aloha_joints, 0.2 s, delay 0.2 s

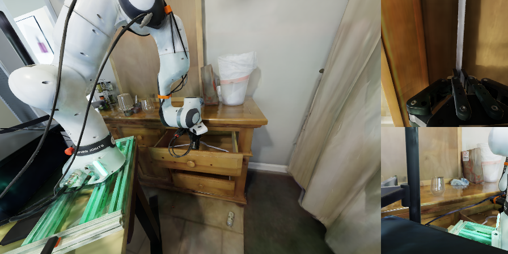R joints 3 42 -1 -136 -43 177 80, 430 69 -190, 0 -3 -100, 56 83 -2, 11. Camera 246 -495 299, 24 86 -46, 94 -32 -10
[0.045, 0.725, -0.009, -2.369, -0.745, 3.094, 1.389, 0.12]

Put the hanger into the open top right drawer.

[0.082, 0.825, -0.042, -2.309, -0.745, 3.164, 1.413, 0.00]
